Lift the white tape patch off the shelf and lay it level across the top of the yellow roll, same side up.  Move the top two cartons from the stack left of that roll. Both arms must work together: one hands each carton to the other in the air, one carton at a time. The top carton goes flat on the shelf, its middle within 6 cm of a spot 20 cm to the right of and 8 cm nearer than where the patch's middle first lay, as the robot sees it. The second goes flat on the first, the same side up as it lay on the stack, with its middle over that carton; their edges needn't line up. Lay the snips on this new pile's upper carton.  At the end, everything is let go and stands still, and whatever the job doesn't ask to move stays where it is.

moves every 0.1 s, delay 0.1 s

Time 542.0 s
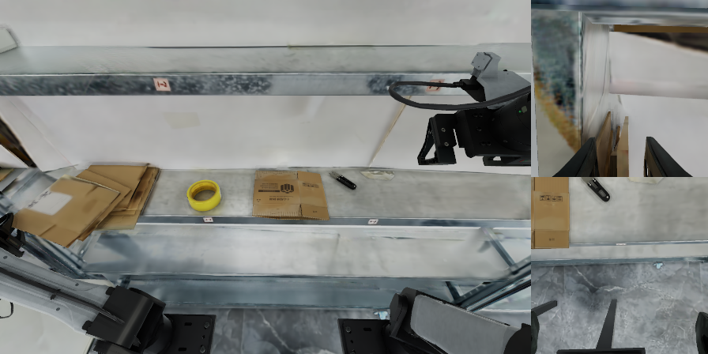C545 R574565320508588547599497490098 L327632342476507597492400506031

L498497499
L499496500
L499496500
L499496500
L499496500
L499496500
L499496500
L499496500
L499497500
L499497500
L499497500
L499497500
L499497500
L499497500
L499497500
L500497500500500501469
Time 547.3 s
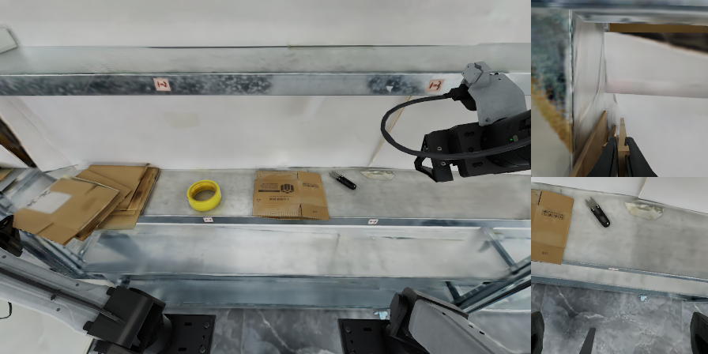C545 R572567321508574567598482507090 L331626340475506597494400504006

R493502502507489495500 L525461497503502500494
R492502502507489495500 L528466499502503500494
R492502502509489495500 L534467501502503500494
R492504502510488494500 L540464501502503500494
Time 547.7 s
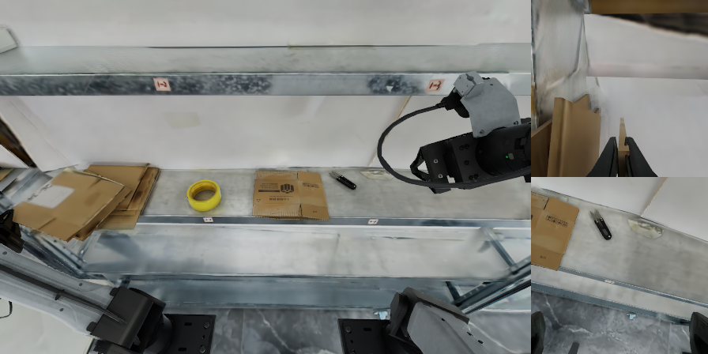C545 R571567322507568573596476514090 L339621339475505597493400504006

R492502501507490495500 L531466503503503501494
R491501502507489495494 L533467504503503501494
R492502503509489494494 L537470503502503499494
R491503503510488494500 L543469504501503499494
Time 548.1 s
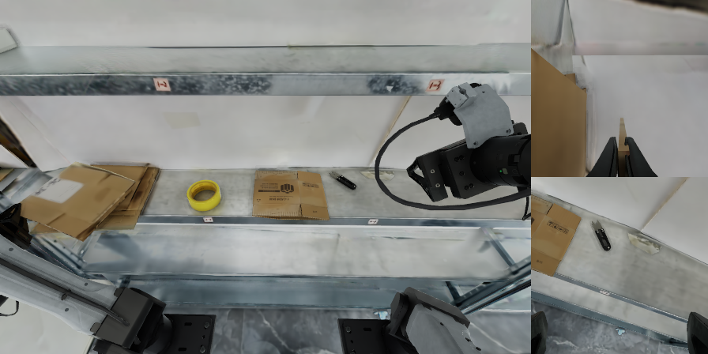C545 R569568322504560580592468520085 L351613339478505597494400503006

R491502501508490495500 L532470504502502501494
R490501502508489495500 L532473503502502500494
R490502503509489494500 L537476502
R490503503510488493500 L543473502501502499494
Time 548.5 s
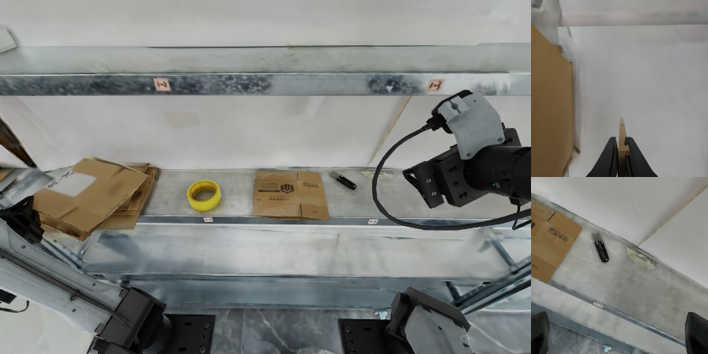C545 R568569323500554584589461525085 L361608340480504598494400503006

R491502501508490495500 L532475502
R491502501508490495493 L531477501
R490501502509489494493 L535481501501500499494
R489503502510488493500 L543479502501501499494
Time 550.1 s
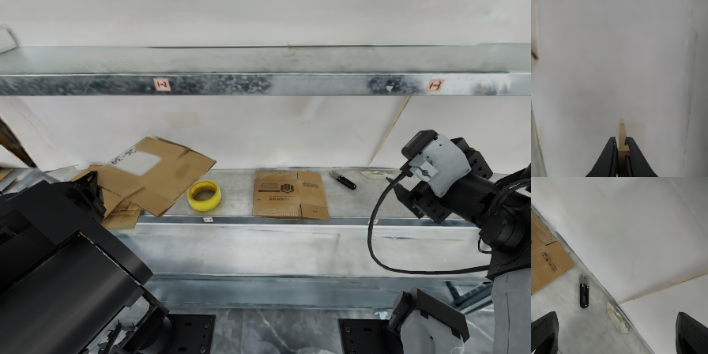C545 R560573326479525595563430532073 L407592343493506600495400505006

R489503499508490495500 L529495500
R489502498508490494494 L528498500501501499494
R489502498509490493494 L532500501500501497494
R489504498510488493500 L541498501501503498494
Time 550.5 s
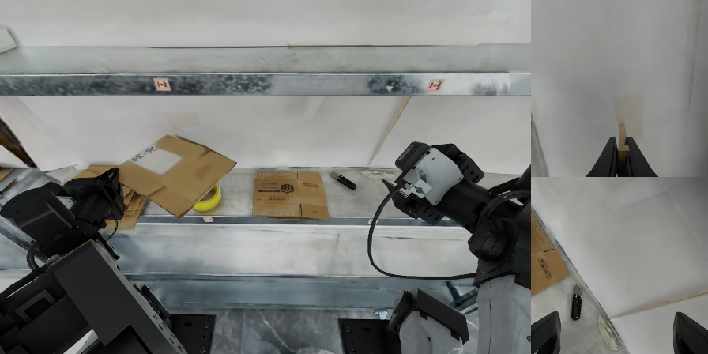C545 R558574326472518594556423531068 L419591344499506600497400506006

R490504498508491495500 L526497500
R490504497508490495500 L523497499501499498494
R489504497510489493500 L528499499500500497494
R489505497510488493500 L534496500501502497494
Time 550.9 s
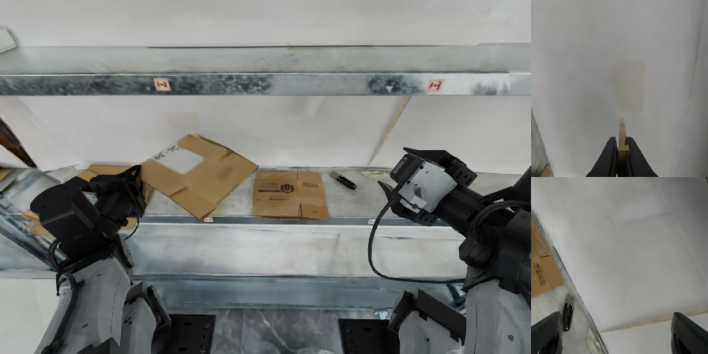C545 R556576326464511593546416528068 L434589344507505600499400506006

R487506495511486492494 L534493500503501498494
R486506494512485491494 L533496500502500497494
R487506494511487492500 L523498499502498496494
R486507493511486491500 L521498499501496496494
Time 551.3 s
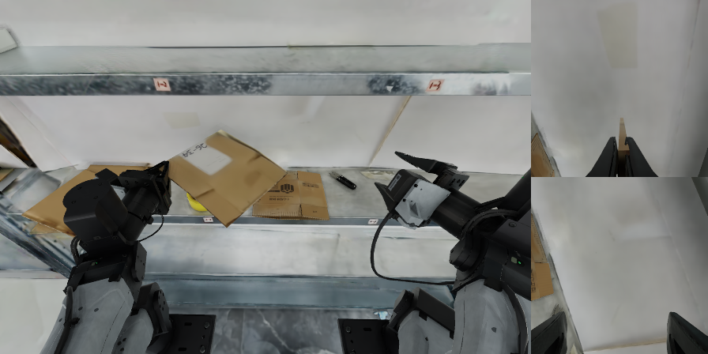C545 R554578326453504588535409522063 L448586345516503599501400503006

R485507492512486490500 L524499500500496496494
R488506493510488492500 L517499500500496496494
R488507492510487492493 L514495500501494496494
R487507491511486491493 L520493501501494496494
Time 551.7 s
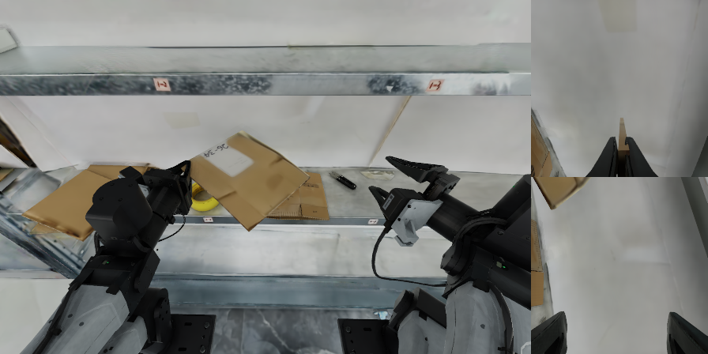C545 R550579324443499582522403514058 L459587344519504598501400504006

R489508493508489494500 L517492501502495496494
R488509494508488494500 L515488500502493495494
R487509494508487493500 L519482500503493495494
R489510495505489495500 L519481500503494495494
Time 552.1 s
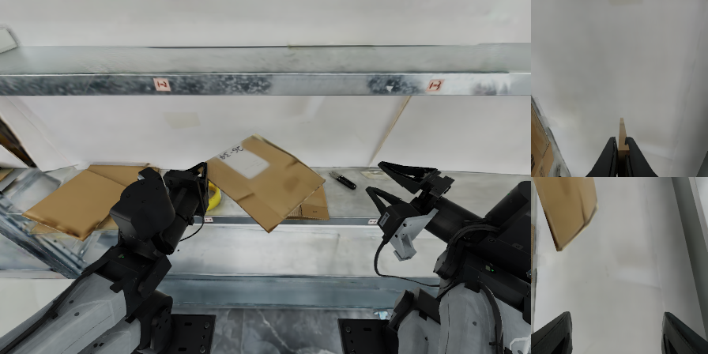C545 R548580323436496576512401505057 L469587344522505597503400504006

R486509497505489495494 L518482498503492495494
R484507499507490494494 L521482496503492494494
R486508500505491496500 L522482495502493494494
R483508509501495499500 L507485498501492494494
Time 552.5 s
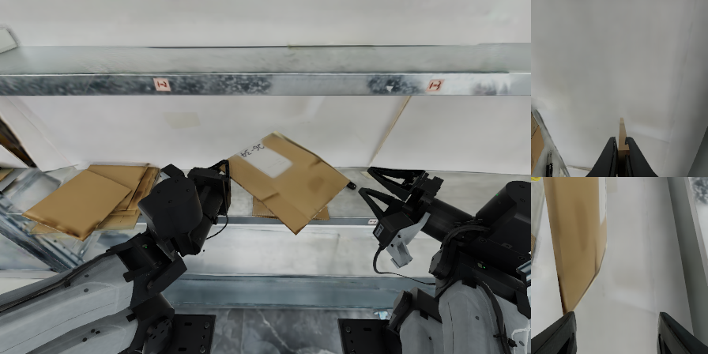C545 R543582322426495567504400497051 L481585342522505598504400504006

R481506516 L495486500502492494494
R483505520 L492487500503494493494
R494504518499506500500 L495487500503496493494
R496503518499507500500 L498489499502498494494
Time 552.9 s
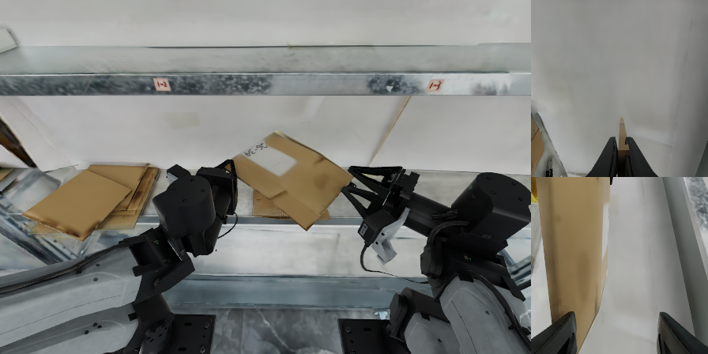C545 R537583325422495563505400499051 L479585343516505599504400504006

R495502516500506500500 L500489499502499494494
R494502515500504500500 L502490499502501494494
R495502513499504500500 L505491499501503495494
R495503511499503500500 L507492498501504495494
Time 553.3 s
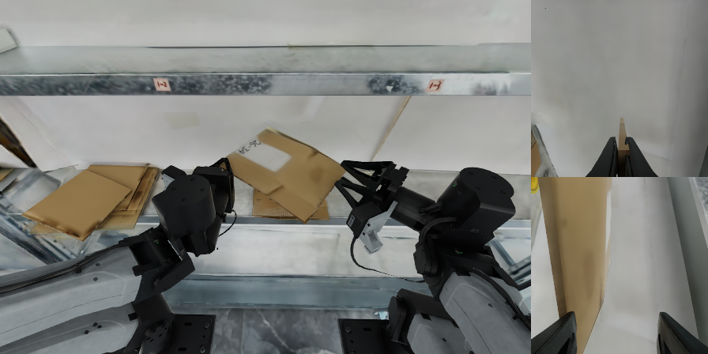C545 R535583329425495565504400498051 L476584343509504599503400504006

R494501509 L509492498502506495494
R493501509 L511494498501507496494
R493501508 L508497499501505498494
R497499507 L497505501499498503494
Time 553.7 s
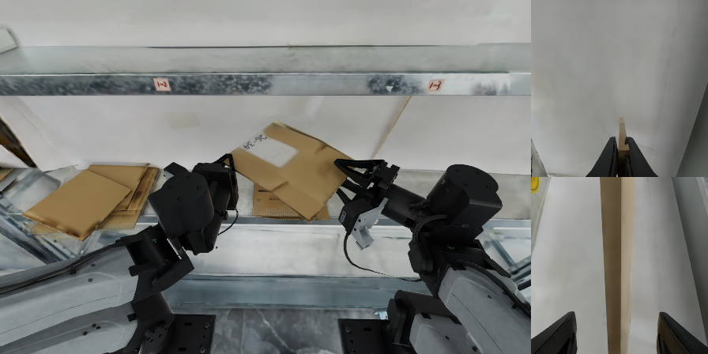C545 R532584331424496565505400499051 L481580342518501598495400502006

R500497505 L493508502498496504494
R501497504 L492508502499495504494
R500497503 L492508502499495504494
R500497502 L493507502499496504494
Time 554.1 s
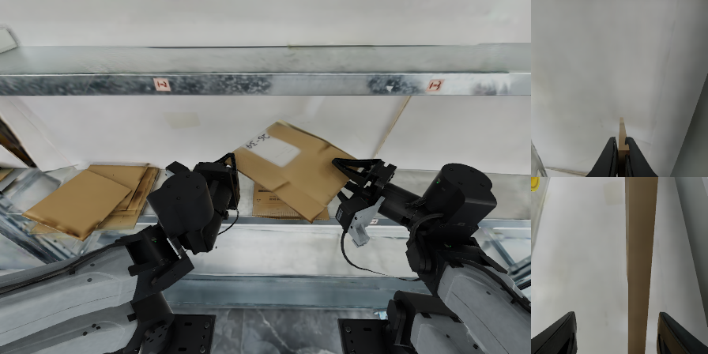C545 R532584332425496567504400499051 L481580342518501598495400501006

R499497502 L493506501499496503494
R499497502 L495506500499497503494
R500497501 L496505500
R500497501 L498506500
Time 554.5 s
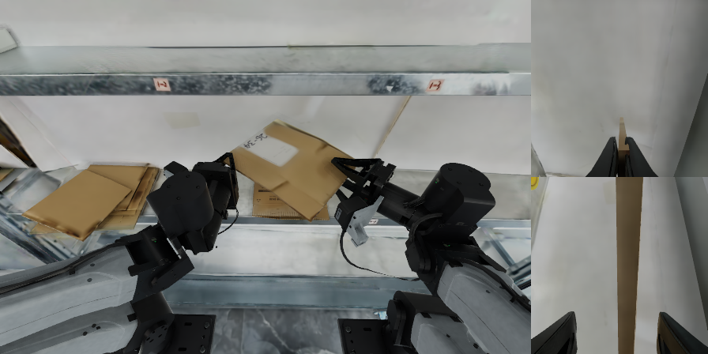C545 R532584332426496567504400499051 L480580342516501599497400501006

R500497500 L499505500
R500497500 L500504500
R500497500
R500497500
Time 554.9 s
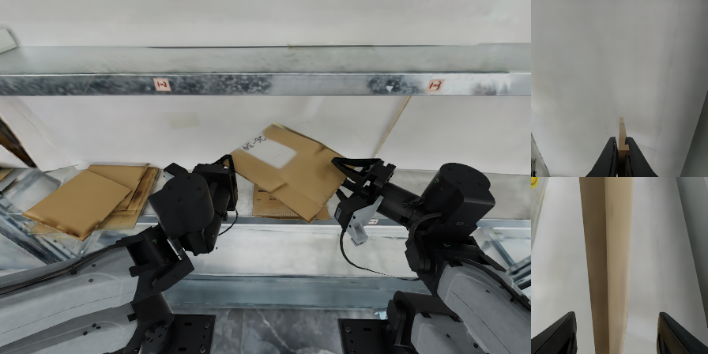C545 R532584333426496567504400499051 L479581342515502599498400502006

R500497500
R500498500
hold
R500499500500500500460
R500499500500500500460
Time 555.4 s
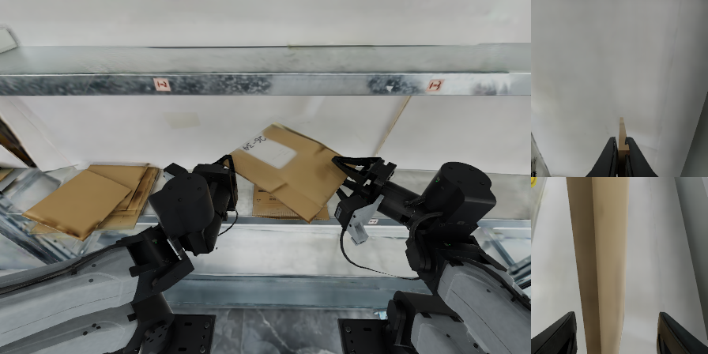C545 R532584333426496567504400498030 L479582342515502599498400502006

R500500500500500500471
R500500499499500500488
R500501499499500500495
R500500499500499500495
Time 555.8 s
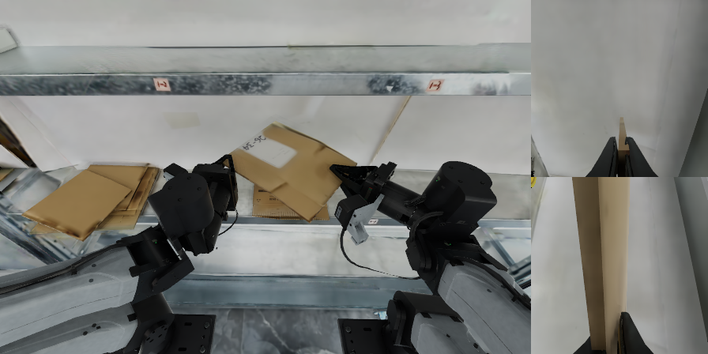C545 R532583333426496567504400498006 L479581342515501599497400502006

R500501500500499500495
hold
hold
hold
hold
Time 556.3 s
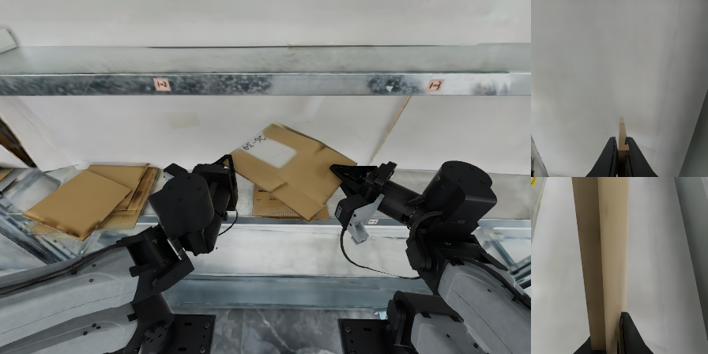C545 R532583333426496567504400498006 L479581342515501599497400502006

hold
hold
hold
L500500500500500500538
L500500500500500500538
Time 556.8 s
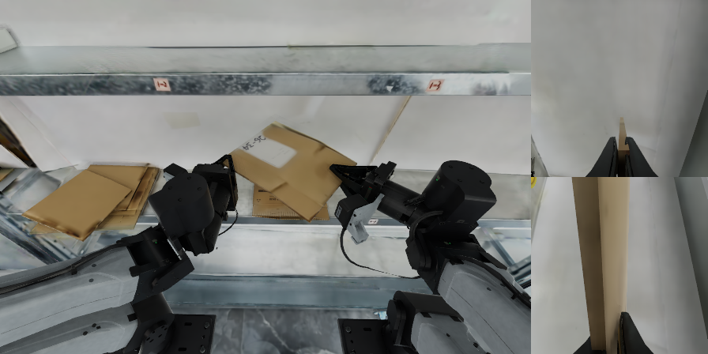C545 R532583333425496566504400498006 L479582342515502599498400502019

L500499500500500499524
hold
hold
hold
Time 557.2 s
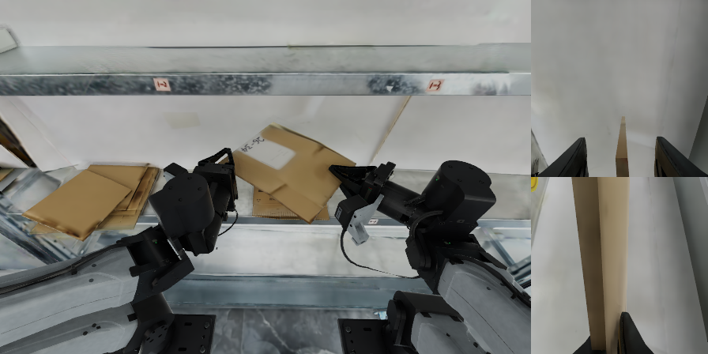C545 R532583332425496566504400498006 L479582342515503599500400503043

L488499494
L477499488
R515506500500504500495 L472495485502501496500
R528512500499507500495 L476493486503502496500
R534517498498508500495 L482495488502503497500
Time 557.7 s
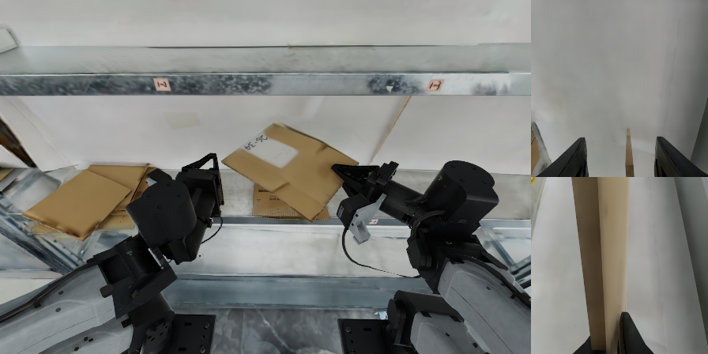C545 R537583334429495570504400497006 L469582338512503599499400503043

R532522493498506500495 L484500494501502498500
R532522490498505499495 L482501500501501498500
R530524490497504499495 L483503503
R530524490497504500495 L484505504500502498500
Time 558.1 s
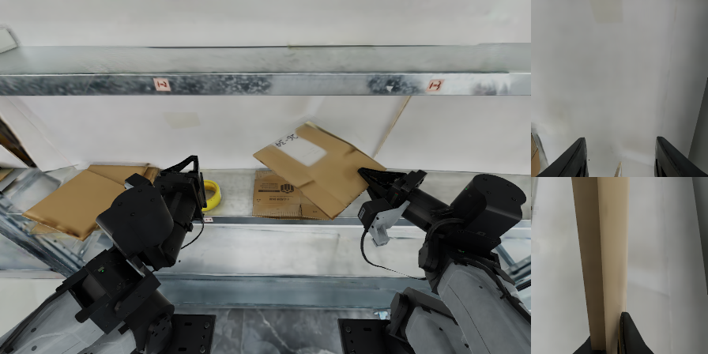C545 R551588334439497579502400497006 L460583338508503600499400503043

R530526490497504501495 L486505506500502498500
R531524489498505501495 L486507507499502499500
R531524490499506501495 L485507508499502499500
R531523490500507500495 L484507508499502499500
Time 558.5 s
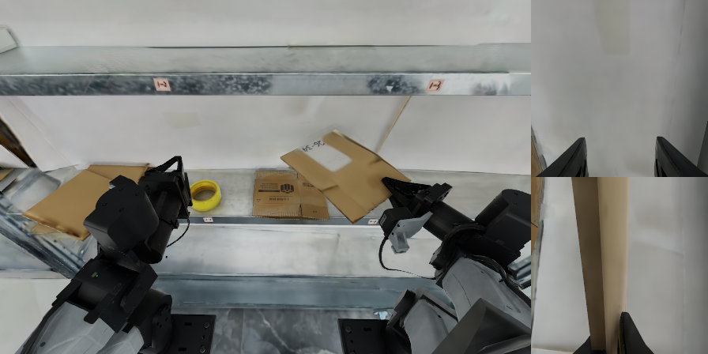C545 R566594332450498587502400499006 L450585340501504600498400504043

R530524491499508501495 L485508509499503499500
R531523492500508500495 L484509508499503499500
R532521494500509499495 L482510507498503499500
R532519495501509499495 L482509506498504499500
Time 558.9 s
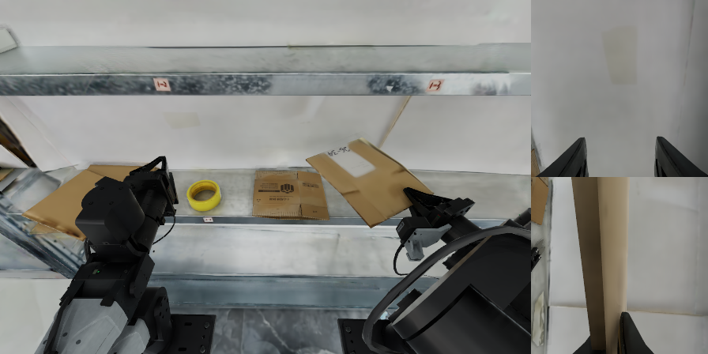C545 R577601331461499592506400502006 L442588343496506600497400506043

R534513497502509497495 L482508504498504500500
R536513498501508499495 L481509503498504500500
R539512499500508501495 L480509502499504501500
R526506499500505500495 L491507502499505501500
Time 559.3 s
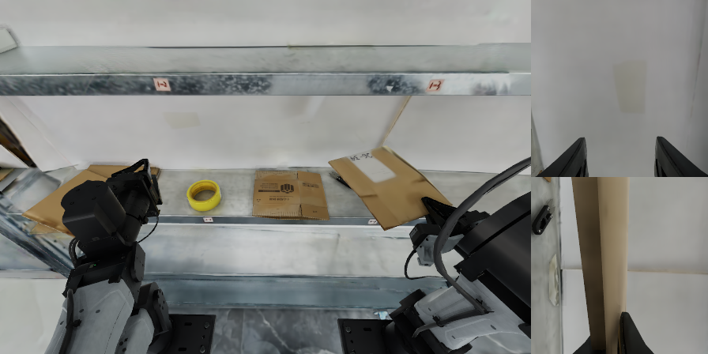C545 R592607330473500596503400500006 L430591344491508599495400508043

R526506499501504500495 L491508500499506501500
R531507500501504499495 L484506498500504501500
R540512500500505502495 L475508496499502501500
R527508499500504502495 L488507497498504501500
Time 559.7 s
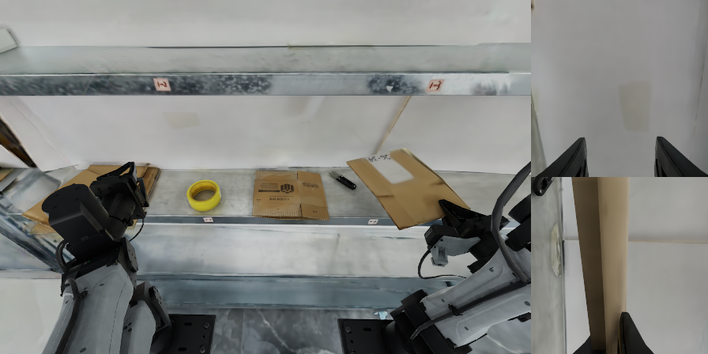C545 R601609331479499598503400500006 L422593343489509599495401509043

R527508499501503501495 L488506496499505501496
R531510500501503502495 L483504495500504502500
R539514500500504505495 L474506493500502502500
R526510499499503506495 L486503496500504501500
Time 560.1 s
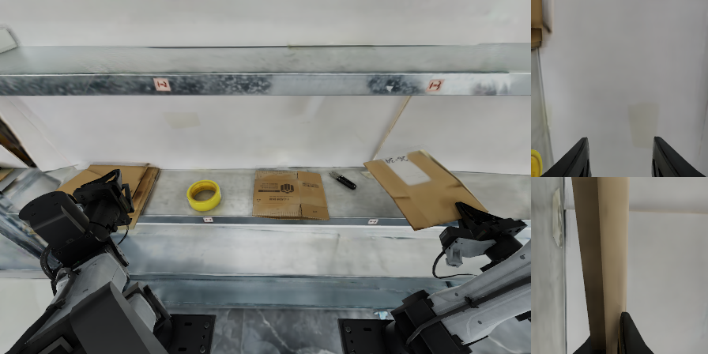C545 R614613331484498599499400498006 L412598341487513598492401512040

R526511500499503505495 L486501495500504502500
R531513501500504504495 L480497493502503504500
R539517501500505504495 L470498491502502504500
R528514499499504507495 L480495495501504504500
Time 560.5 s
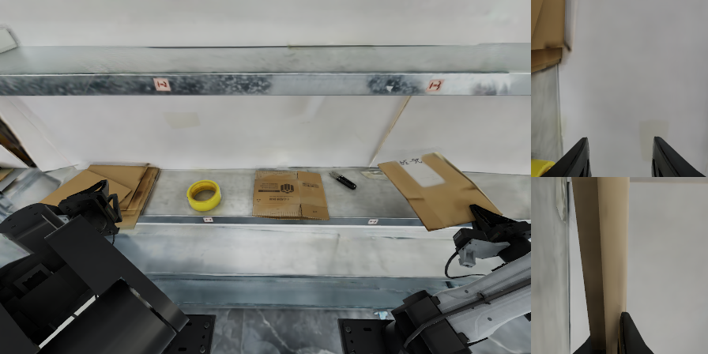C545 R624617331487498599499400498006 L404602337484515598489402513040

R529514500499504506495 L480494495502504505500
R533515502499505504495 L476494493503504506500
R539520503499506505495 L468500490502502505500
R528515501499505504495 L478498494502503504500
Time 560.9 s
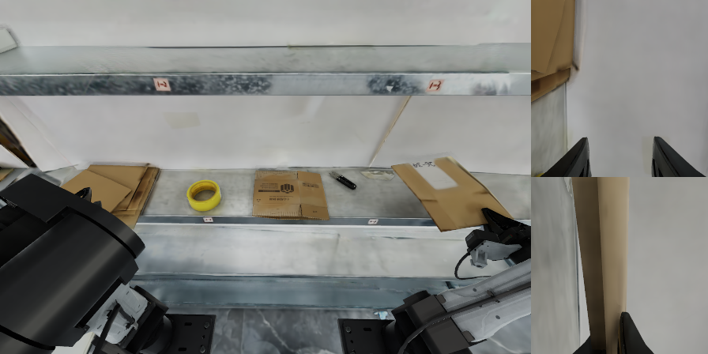C545 R633620333490498599499400498006 L396604334483514598489401512040

R529516501500506504495 L478498493502503505500
R533518503500506504495 L473500491502503506500
R539523504500507506495 L465503488502502505500
R528517502499506506495 L477500492502503505500
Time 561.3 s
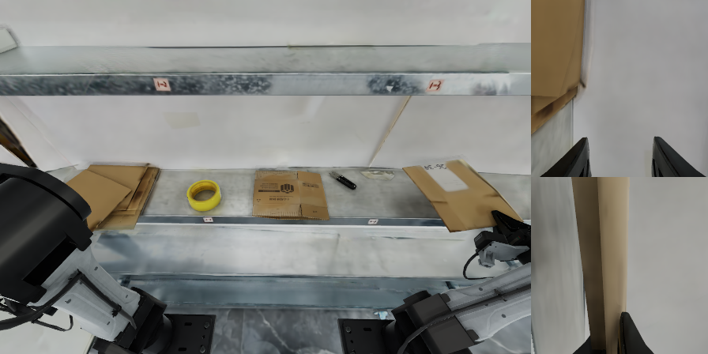C545 R643625334494497600498400497006 L387607331481514597488401512040

R525516503499505505495 L477501492502503505500
R526516506500505504495 L473504490503503506500
R530522508500505505495 L464509487503502505500
R520521507500504506495 L465513487502502504495
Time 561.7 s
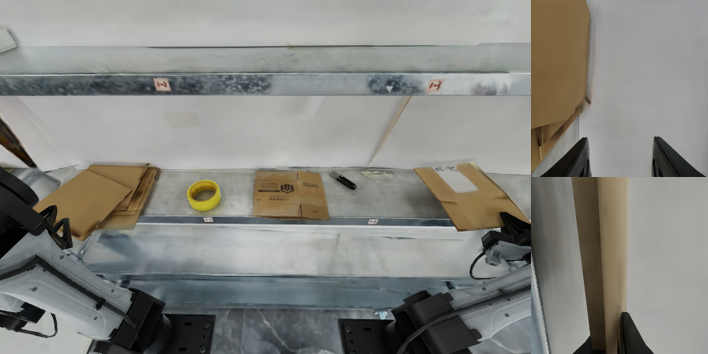C545 R652630336498497600498400497006 L377611327480511597489401510040

R511517505499503505495 L466514488502502504495
R504514505499502504495 L467513488502502505500
R501514506499501504495 L467518491502502505500
R500517507500501503495 L469520494502502504500
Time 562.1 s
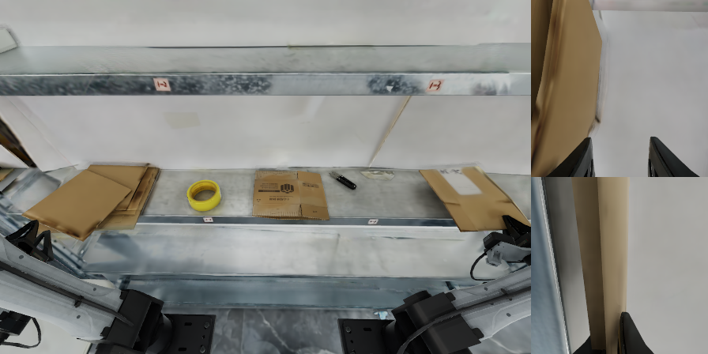C545 R656633336501497600500400497006 L364619323479509597491401508035

R498516508500501503495 L472521496502502503500
R498513507499500504495 L481513497502502502500
R499510506499500504495 L485511501502502502500
R500509506500500503495 L488511505
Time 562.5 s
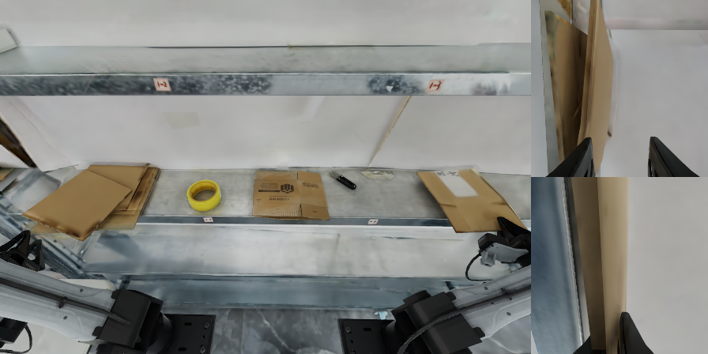C545 R655636337501497600501400497006 L358624322479508597493400507035

R499510506 L489513506
R498511505499500504495 L491511507
R498510505499500504495 L491508507
R498508505499500503495 L492506507
